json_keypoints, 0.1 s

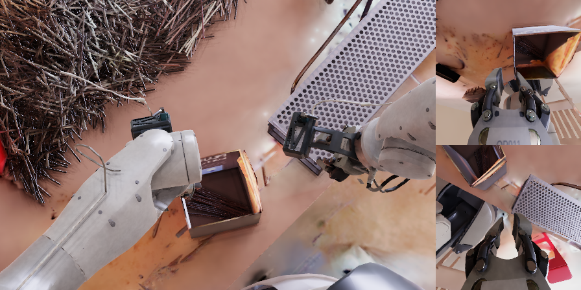R 304 -239 202, 30 27 -92, 67 -74 0, 18. L 386 13 160, 0 0 -100, -32 -95 0, 27. Camera 149 62 1383, 22 -13 -97, -50 -86 0
{"right": {"points": [268.9, -271.6, 311.6, 291.8, -225.4, 201.6, 317.1, -253.4, 201.6]}, "left": {"points": [385.7, 12.8, 280.5, 378.7, -9.6, 160.5, 393.5, 34.9, 160.5]}}

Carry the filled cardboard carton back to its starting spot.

{"right": {"points": [269.1, -271.7, 311.8, 291.7, -225.3, 201.8, 317.5, -253.8, 201.8]}, "left": {"points": [385.1, 6.6, 276.3, 378.2, -16.2, 156.2, 393.1, 29.2, 156.3]}}
